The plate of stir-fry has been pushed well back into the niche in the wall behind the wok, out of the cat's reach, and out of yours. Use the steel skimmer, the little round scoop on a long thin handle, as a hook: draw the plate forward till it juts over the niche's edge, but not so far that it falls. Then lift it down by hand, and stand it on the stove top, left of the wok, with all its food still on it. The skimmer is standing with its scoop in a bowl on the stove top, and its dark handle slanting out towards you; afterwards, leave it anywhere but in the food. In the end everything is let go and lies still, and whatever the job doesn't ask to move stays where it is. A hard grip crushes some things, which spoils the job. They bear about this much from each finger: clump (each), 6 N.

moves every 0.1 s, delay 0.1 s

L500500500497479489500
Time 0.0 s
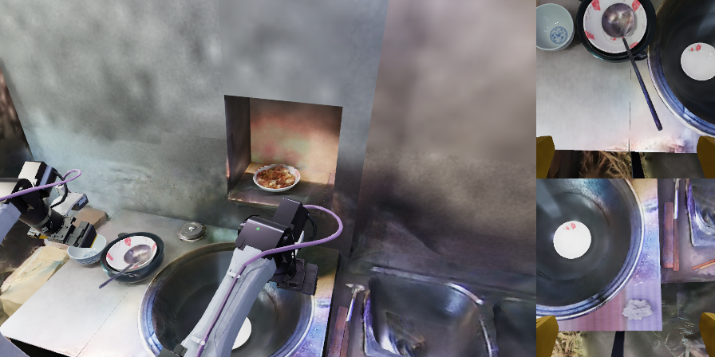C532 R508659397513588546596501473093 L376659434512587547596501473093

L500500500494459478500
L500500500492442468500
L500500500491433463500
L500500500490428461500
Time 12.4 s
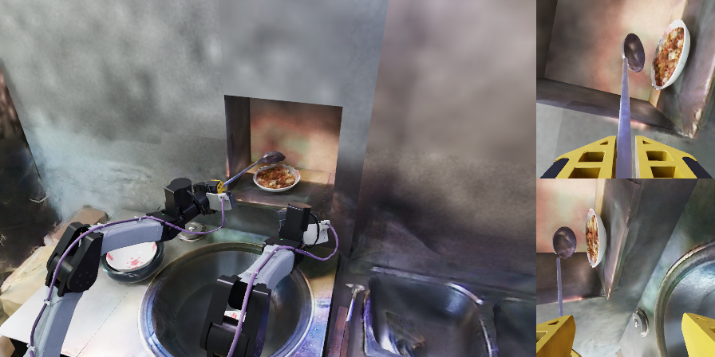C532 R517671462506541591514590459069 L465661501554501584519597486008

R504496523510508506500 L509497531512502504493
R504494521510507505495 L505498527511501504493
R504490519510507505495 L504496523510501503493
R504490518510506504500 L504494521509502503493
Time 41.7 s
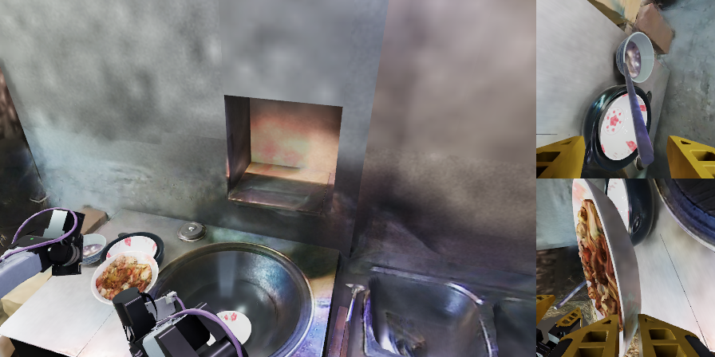C532 R408699418454536581516593467008 L364681444467566568493427568053

R462543494495489496493 L502470478497508503500
R458537499496488497493 L498470476495513504506
R455532503497487498493 L495470474493517506506
R459531504497488498493 L494473476493518506500
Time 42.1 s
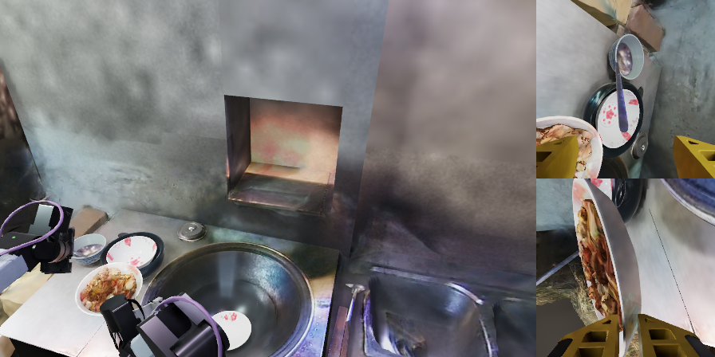C532 R398706417448539576521592467008 L362671438469564570498426567062

R462537503496488497493 L492471476494521507500
R464544500495488496493 L492473477493524507500
R468548499495488495493 L493475479493524507500
R471554497494489494493 L495474481494527508500
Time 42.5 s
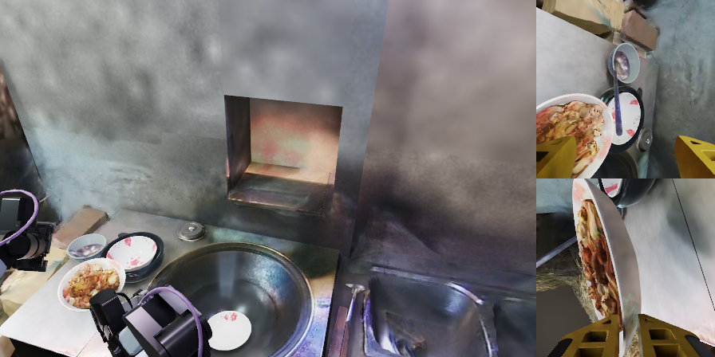C532 R386706421441536572522593471008 L355662431472564572509427568063

R475555495494490495493 L498476483494529507500
R477553495494491495493 L499478484495529507500
R481552494495492496493 L508485491496525504500
R484550493495493496493 L516495498496521502500
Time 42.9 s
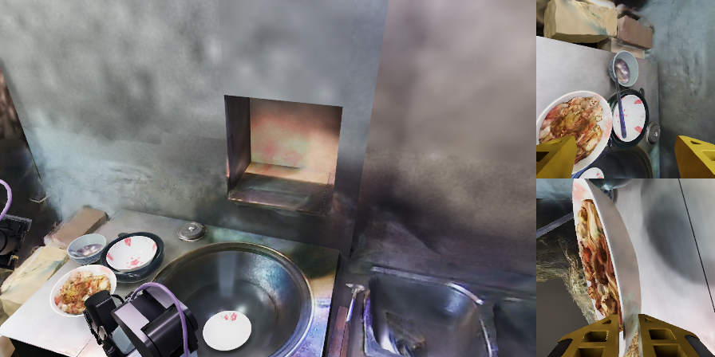C532 R380713423438539568525592471008 L348653424477563574524430568063

R487549492495494496493 L517501502496516500500
R490546491495494496493 L514500503498512499500
R492545491495495496493 L511497503499509500500
R494544491495495496493 L509495503500508500500
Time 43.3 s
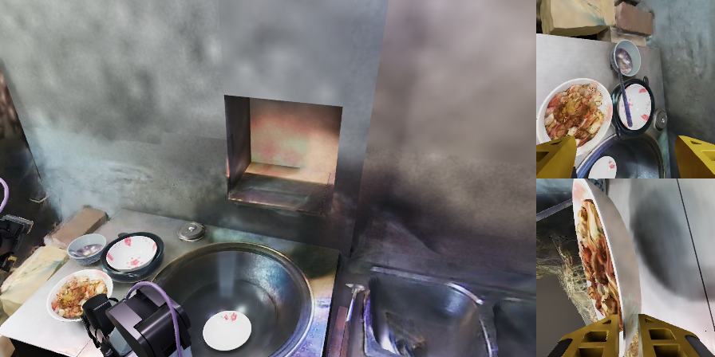C532 R377718424437539567527592471008 L350653423484566573531433567063

R494544490495495496493 L507496503500505500500
R495545490495495496493 L505497502500504500500
R496546489495495496493 L503499501
R496545489494496496493
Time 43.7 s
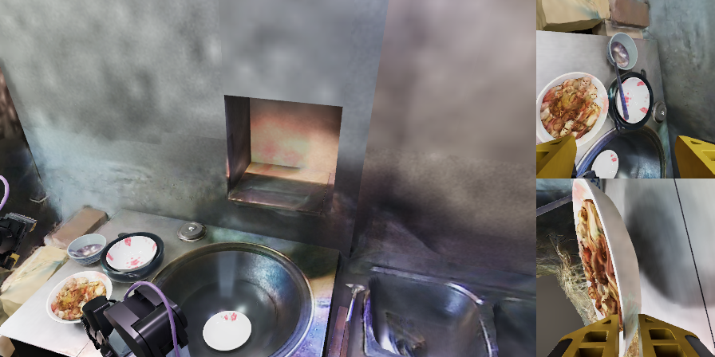C532 R376720424436539566527592471008 L351652424488566574535433565063

R497542489494496496493
R497539489494496496493
R498537489495496496493
R498537489495496496493
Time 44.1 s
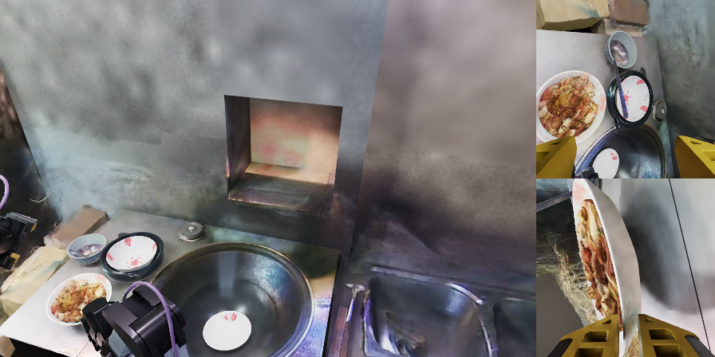C532 R375722424436539566527592471008 L352652424489566574536433565063

R499538489494496496493
R500537489494496496493
R501531491495497496493
R502520494496499497493
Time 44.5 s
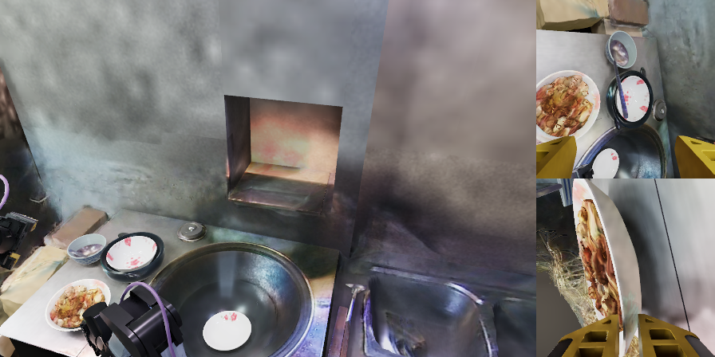C532 R374727422435542563529591470008 L352652424489566574536433565063

R503508497
R504507498
R504507498
R504507498
R504509498
R503512498
R503512498
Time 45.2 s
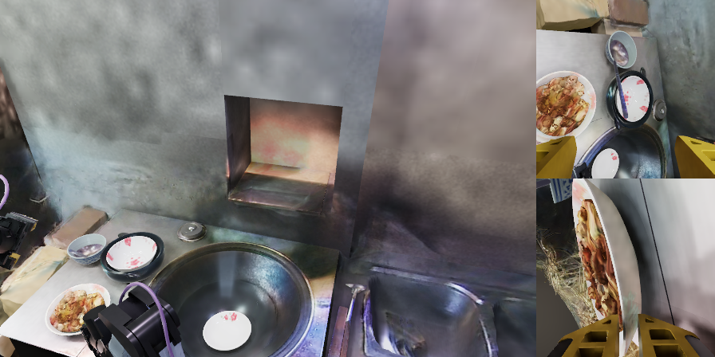C532 R374729422434543562530590470008 L352652424489566574536433565063

R503511498
R504511497
R504511497498500498493
R504511497498500498493
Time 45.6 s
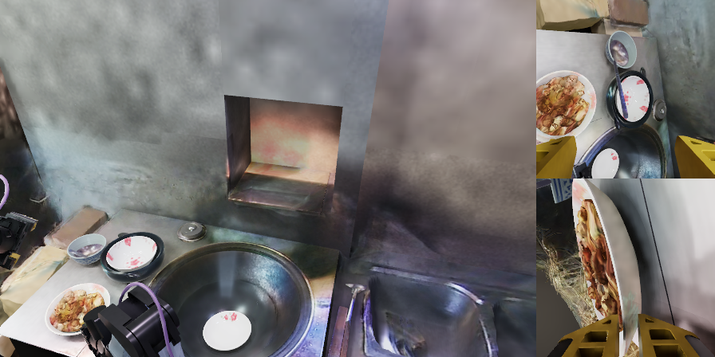C532 R374729422434542563529591470008 L352652424489566574536433565063

R504511497498500498493
R504510497498500497493
R504510497498500497493
R504510497498500497493
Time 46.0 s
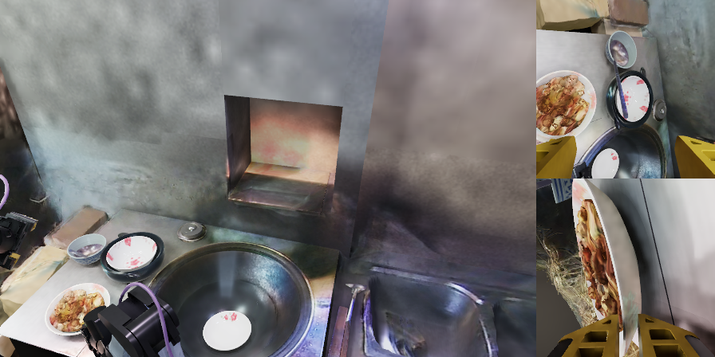C532 R374729422434541563529591470008 L352652424489566574536433565063

R504510498498500497493
R504509498498500497493
R504509498498500497493
R504509498498500497493
R503509498498500497493
R503509498498500497493
R503509498498500497493
R503509498498500497493
R503509498498500497493
R503508498498500497493
R503508498498500497493
R503508498498500497493
R503508498498500497493
R503508498498500497493
R503508498498500498493
R503507498498500498493
R503507498498500498514
R503507498498500498507
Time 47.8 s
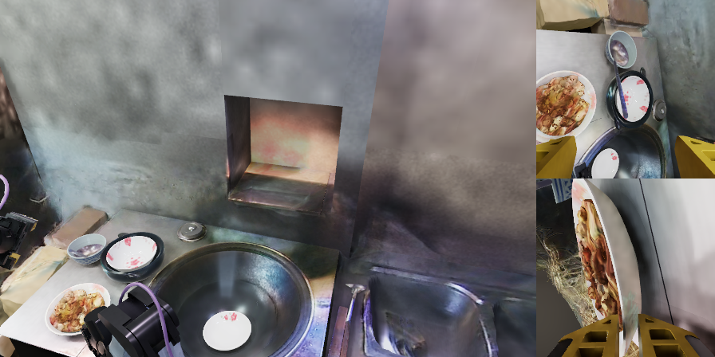C532 R374729422434541563528591470009 L352652424489566574536433565063

R503507498498500498523
R502502499499500499515
R503499498499500499517
R506498495499500498509
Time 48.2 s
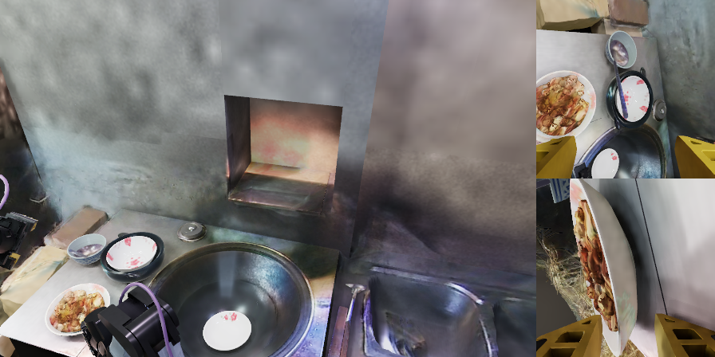C532 R374730422434541563528591470033 L352652424489566574536433565063

R512491489498500497507
R518485484497500497500
R525474477498500497508
R527462474499500499507
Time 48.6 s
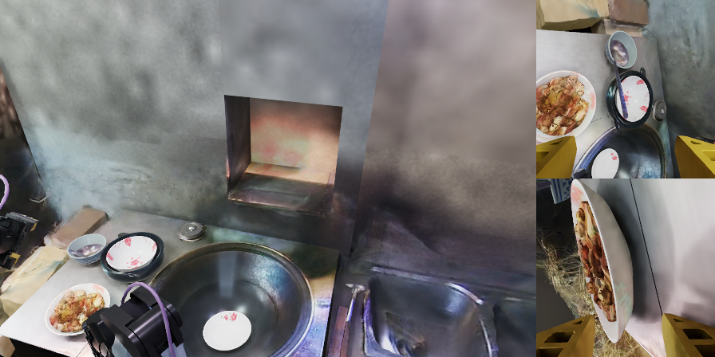C532 R378729418435544562530590469043 L352652424489566574536433565063

R528451471501500501511
R526440472503500504507
R519443479504501506500
R514453486504501505500
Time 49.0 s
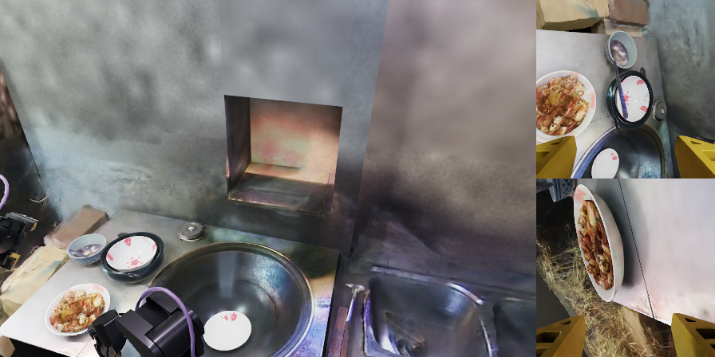C532 R388720408436548560534588466055 L352652424489566574536433565063

R507469494503502504500
R504480498502502503500
R500482501503502503500
R499479502504502504500
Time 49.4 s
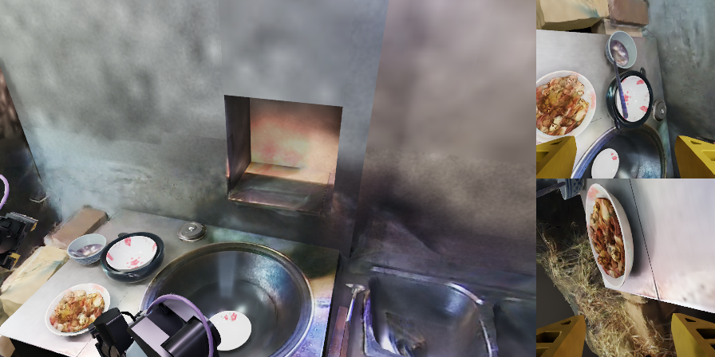C532 R391716405436548559535588466055 L352652424489566574536433565063

R498477503504502505500
R498477503504502505500
R498478504504502505500
R498484503503502504500
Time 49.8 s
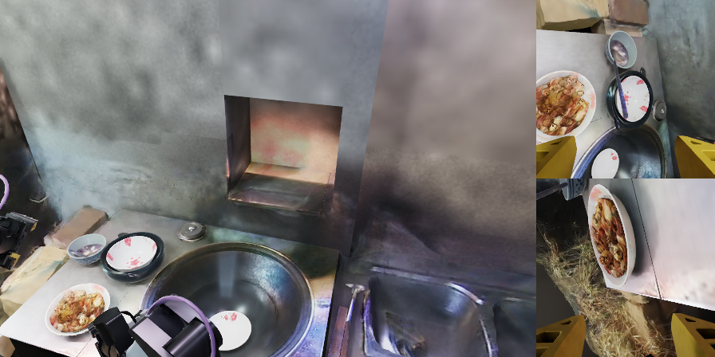C532 R391714405435547560533588467055 L352652424489566574536433565063

R498491503502501503500
R498495502
R498495502
R498495502
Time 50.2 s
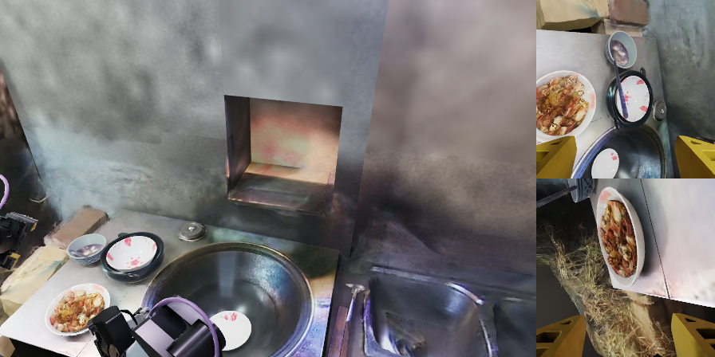C532 R391712405435545562532589468055 L352652424489566574536433565063

R498495502
R498496502
R498496502
R498496501
R499498501
hold
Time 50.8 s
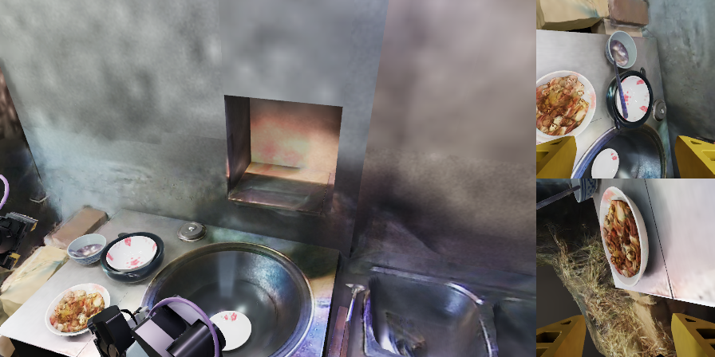C532 R391711405435544562531590468055 L352652424489566574536433565063

hold
hold
hold
hold
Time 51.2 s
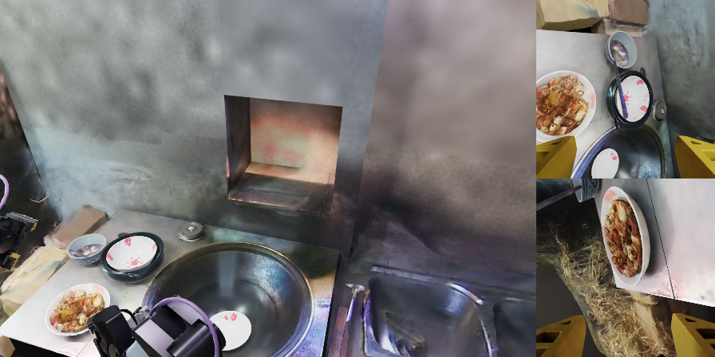C532 R391711405435543562530590469055 L352652424489566574536433565063

hold
hold
hold
hold
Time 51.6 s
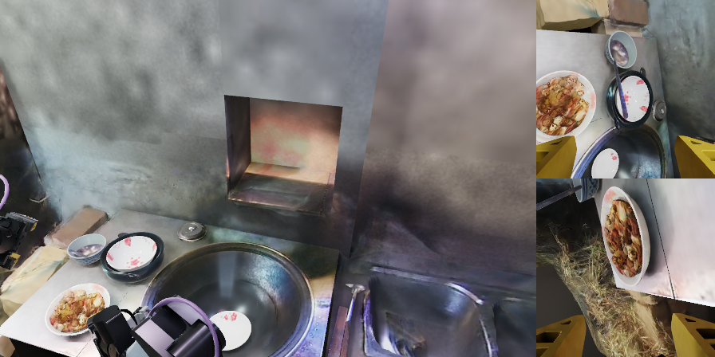C532 R391711405435543562530590469055 L352652424489566574536433565063

hold
hold
hold
hold
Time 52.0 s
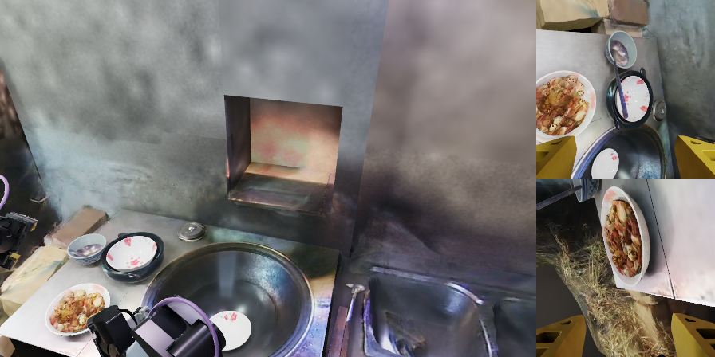C532 R391711405435543562530590469055 L352652424489566574536433565063

hold
hold
hold
hold
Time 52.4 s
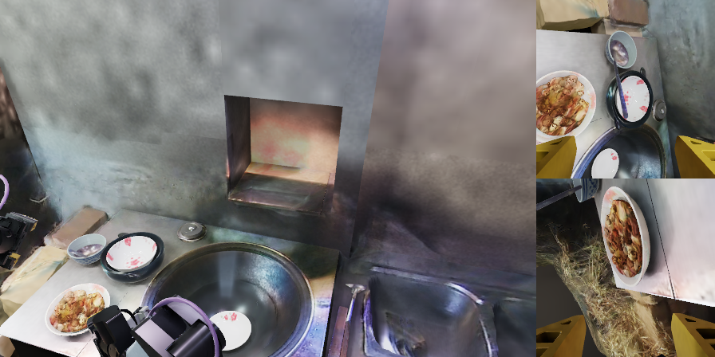C532 R391711405435543562530590469055 L352652424489566574536433565063

done
